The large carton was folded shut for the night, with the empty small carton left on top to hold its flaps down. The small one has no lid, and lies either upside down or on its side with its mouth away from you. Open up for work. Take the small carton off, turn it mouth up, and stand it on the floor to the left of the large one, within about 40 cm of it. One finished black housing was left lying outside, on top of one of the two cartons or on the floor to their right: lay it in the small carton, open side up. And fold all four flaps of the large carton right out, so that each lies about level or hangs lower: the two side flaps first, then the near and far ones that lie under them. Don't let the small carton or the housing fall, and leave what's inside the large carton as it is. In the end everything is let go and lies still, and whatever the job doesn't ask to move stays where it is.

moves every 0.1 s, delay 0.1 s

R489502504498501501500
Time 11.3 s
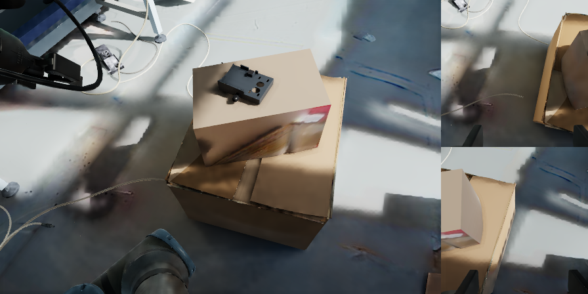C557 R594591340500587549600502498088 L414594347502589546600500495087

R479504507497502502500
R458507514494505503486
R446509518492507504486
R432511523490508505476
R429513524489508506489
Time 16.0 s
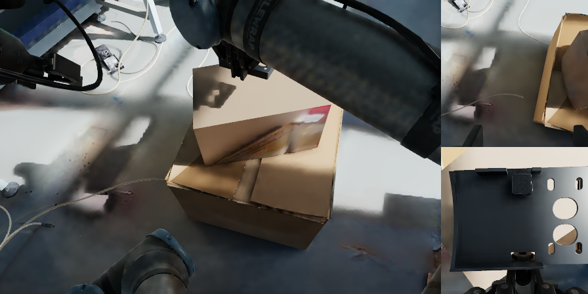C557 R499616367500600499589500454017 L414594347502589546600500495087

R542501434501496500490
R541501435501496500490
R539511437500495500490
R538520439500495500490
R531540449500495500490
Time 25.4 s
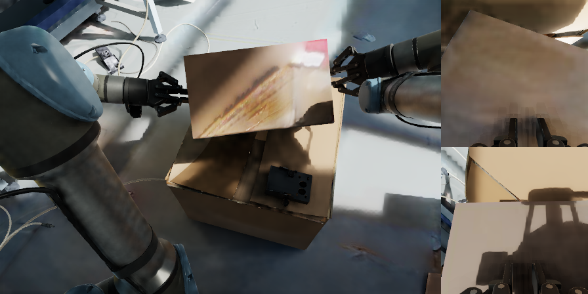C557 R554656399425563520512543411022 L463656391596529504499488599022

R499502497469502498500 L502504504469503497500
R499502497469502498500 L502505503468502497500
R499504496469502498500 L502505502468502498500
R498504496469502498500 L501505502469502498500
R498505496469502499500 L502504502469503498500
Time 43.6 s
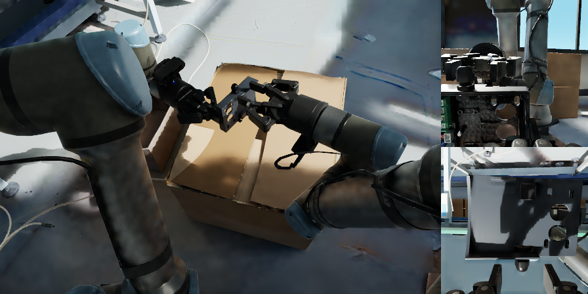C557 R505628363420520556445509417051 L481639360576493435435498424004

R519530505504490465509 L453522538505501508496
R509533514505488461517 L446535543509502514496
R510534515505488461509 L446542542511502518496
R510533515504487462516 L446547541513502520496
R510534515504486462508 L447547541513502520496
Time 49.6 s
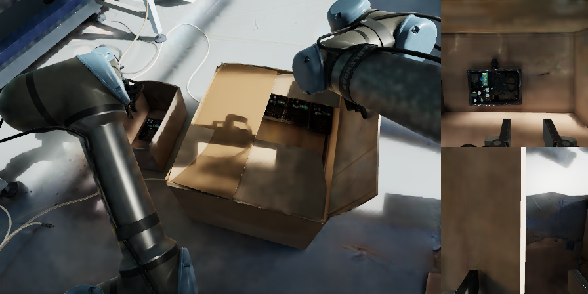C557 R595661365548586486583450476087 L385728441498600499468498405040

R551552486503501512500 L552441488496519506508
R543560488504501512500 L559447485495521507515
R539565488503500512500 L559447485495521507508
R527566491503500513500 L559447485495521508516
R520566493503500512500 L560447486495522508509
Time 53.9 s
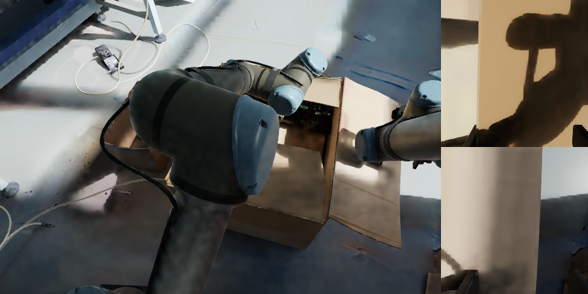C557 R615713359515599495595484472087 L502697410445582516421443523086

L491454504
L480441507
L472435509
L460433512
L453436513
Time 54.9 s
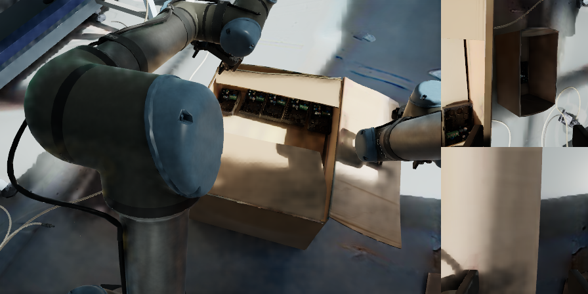C557 R615713359515599495595484472087 L464653422445582516421443523086

L424503521499500497500
L427522519498500493500
L430532519498500491500
L438547517497500489500
L444556515496500488500
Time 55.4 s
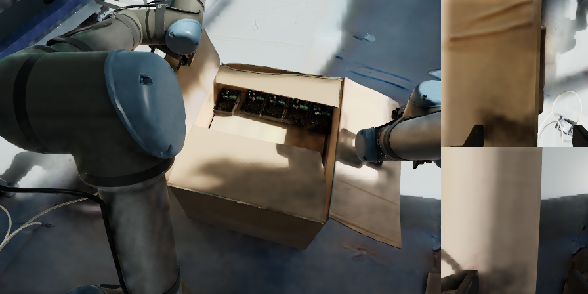C557 R615713359515599495595484472087 L429664433456589513415454525086

R499488500 L453566512496500487500
R499476500 L457570511496500487500
R498454502501500500500 L468574508496500487500
R496441504 L475574506496500487500
R474450521509498498500 L489567503496500489500
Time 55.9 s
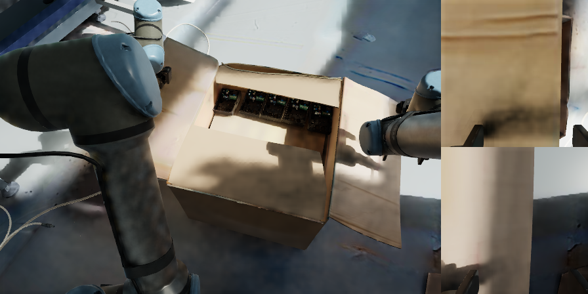C557 R615699359515599496595484472087 L414693437473596508408472527086

R453469536516497495500 L496561501497500490500
R435489548522496493500 L502548500498500492500
R435495548522496493500 L502540499498500493500
R434500549523497495500 L502512498498500497500
R434500548522497497500 L501489499
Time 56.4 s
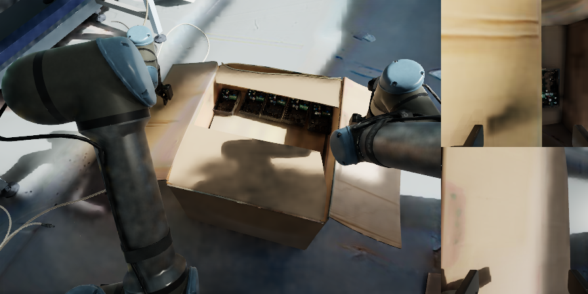C557 R590691379524593527595484472087 L413713437485599504405485528086

R434499548522498499500 L507460497498500500500
R433499548522497501500 L515448495496500499500
R434500548523498502500 L538456483489499498500
R435502547523498503500 L556474474483499498500
R454516534518499502500 L570488468479499498500
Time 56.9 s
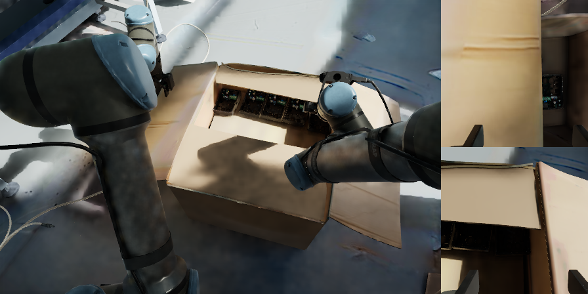C557 R560691402522577560596495471087 L425696431487599491405490529086

R471529521512499502500 L570491468478499498500
R489525507505499501500 L571495467478498499500
R494511503 L571495466478498501500
L571495466478499503500
L571495466478500504500
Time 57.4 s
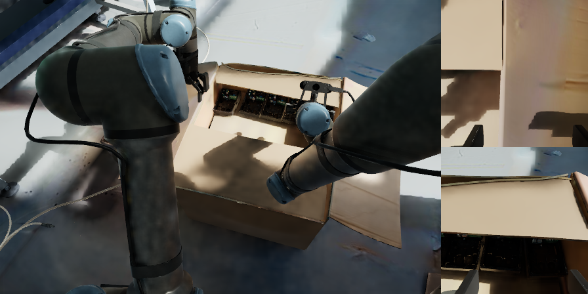C557 R553698408520571568596500472087 L460691413486588454404500529086

L570496467478500505500
L569497468478499506500
L549513477483499505500
L530528485488500503500
L511525494494500501500
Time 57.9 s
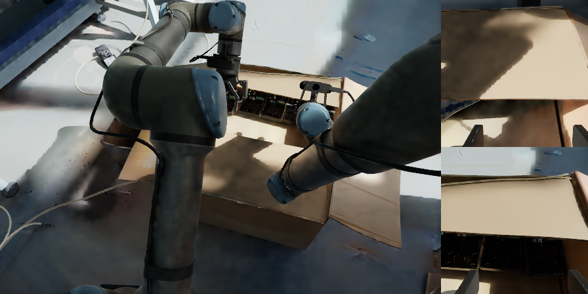C557 R553698407520571568596500472087 L482695402481571433404500528086

L505511497
hold
hold
hold
hold
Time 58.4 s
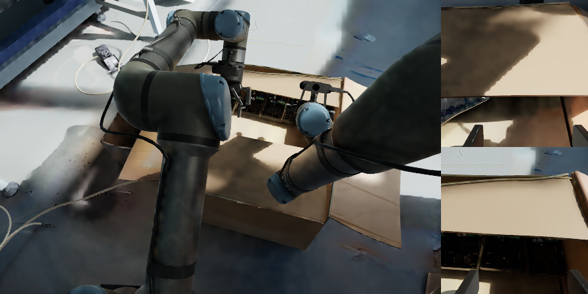C557 R553698408520571568596500472087 L483697402480570432404501528086

R502507507
R504515514
R507524522
R508527524
R508525523 L498508493
R507521520 L496515486
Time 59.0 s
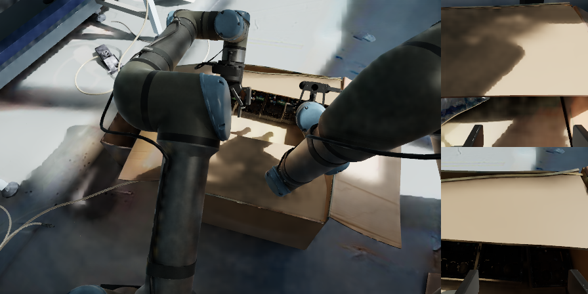C557 R555708416520571568596500472087 L483698401481570432404501528086

R506516518 L494523478
R506515517 L493525476
R504503510 L493523477
R502492504 L494518480
R501481500 L495515483
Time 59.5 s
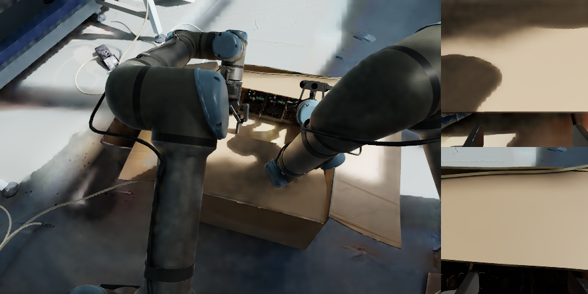C557 R557711422520571568596500472087 L480709390481570432404501528086

R502477500 L495514484
R503467507501501500500 L496502491
R505458513502501500500 L498490496
R507453522500501500500 L499479500
R509453526498500501500 L499476500
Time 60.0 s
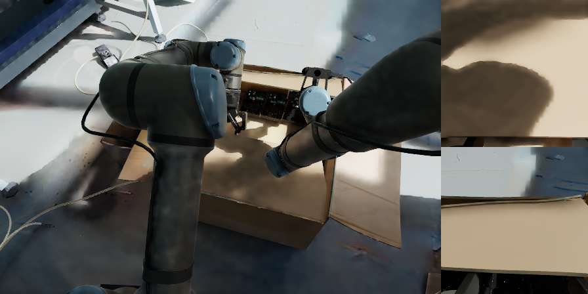C557 R558697426520570568596500472087 L479709387481570432404501528086

R511459535494500502500 L498465496
R513465540492500502500 L497455492
R514477546491500502500 L494441481499500501500
R515485548492500502500 L492434473498501501500
R515501550493500502500 L489432463501500500500
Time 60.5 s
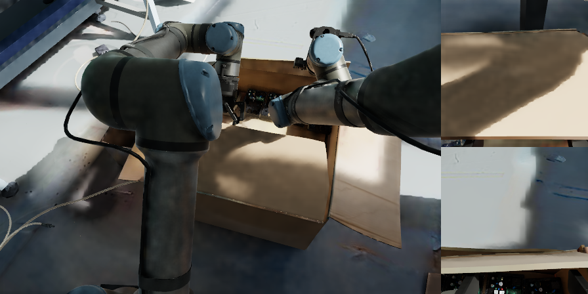C557 R564683447517579559596500472087 L477684379480569431404500528086

R516511549493501502500 L488435458505500499500
R514525544493501502500 L485444447508500498500
R513532539493501502500 L484451441508501498500
R511543530494500501500 L481467433507500498500
R510547525494500501500 L480477429506500498500
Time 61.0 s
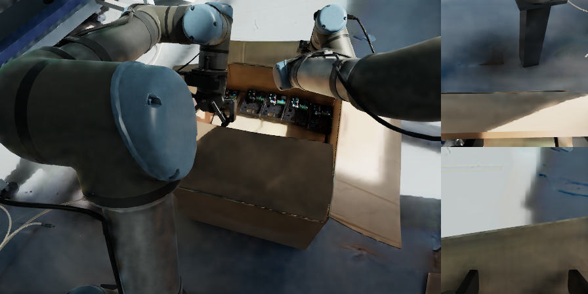C557 R569693465515585551596500472087 L470663356482576438404500528086

R506544514495500501500 L479496426506500498500
R504536507496500501500 L479508427506501498500
R502512500 L480526430506500499500
R502491499 L481536435505500499500
R501467497 L484550444505500499500
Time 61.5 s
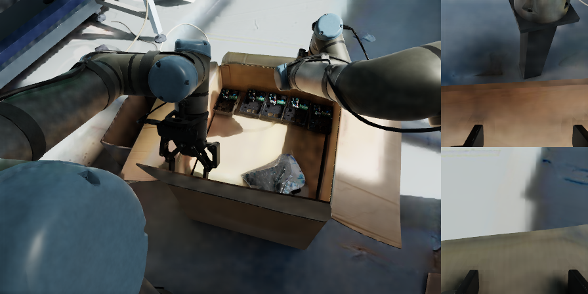C557 R570703468514587547596500472087 L460671321484582446404500528086

R501455496 L486557450505500499500
R500449495 L489565460505500499500
R499449495 L490567465504500499500
R499459496 L493564478504501499500
R500468497 L496559486503500499500
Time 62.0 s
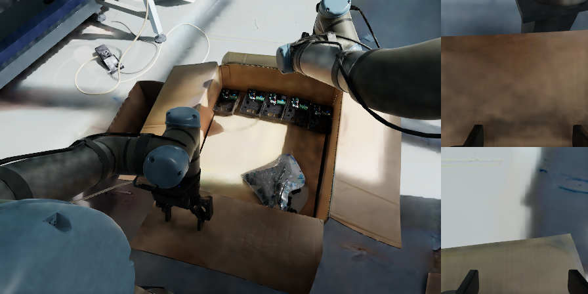C557 R570684466514587547596500472087 L455700305486586452404500528086

R500483498 L499546496503500499500
R500490499 L499537498
R500497500 L500511501
L500491501
L501466503
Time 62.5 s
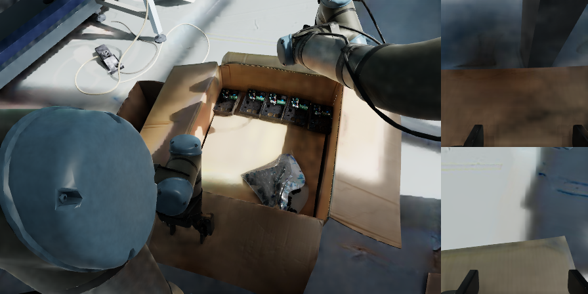C557 R570681466514587547596500472087 L455709304486587453404500528086

L501457504
L502450505
L501451505
L501460504
L501470503
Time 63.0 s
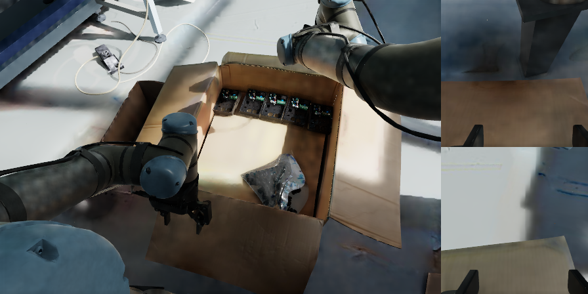C557 R570680466514587547596500472087 L455688306486587453404500528086

L501485502
L501494501
hold
hold
hold
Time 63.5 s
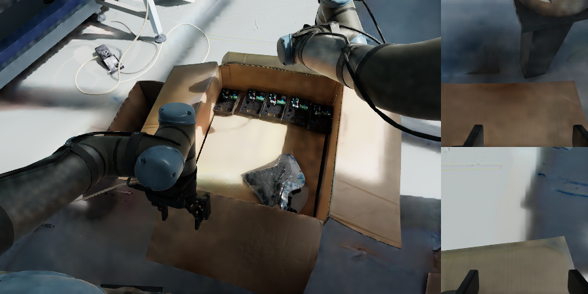C557 R570680466514587547596500472087 L455685306486587454404500528086

hold
hold
hold
hold
hold
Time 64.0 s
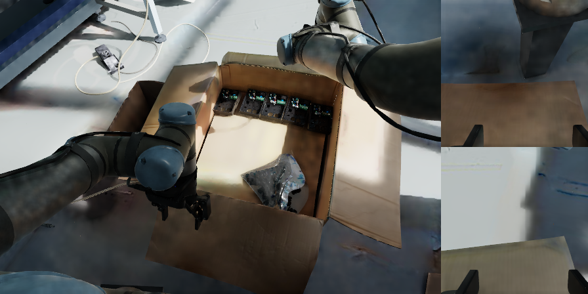C557 R570680466514587547596500472087 L455685306486587454404500528086

hold
hold
hold
hold
hold
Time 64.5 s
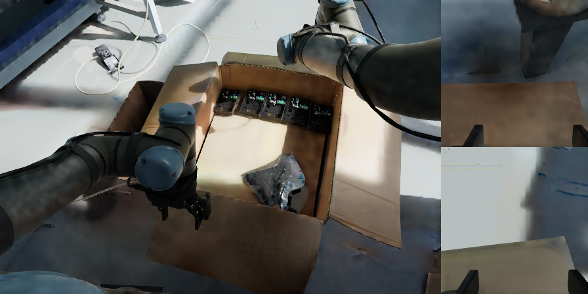C557 R570680466514587547596500472087 L455685306486587454404500528086

done
